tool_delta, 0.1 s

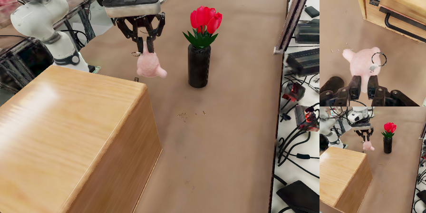R -81 322 524, -3 100 6, -100 -3 3, 11. Camera 652, -9 75 65, 99 12 0

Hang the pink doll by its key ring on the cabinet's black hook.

R546492495497500497489
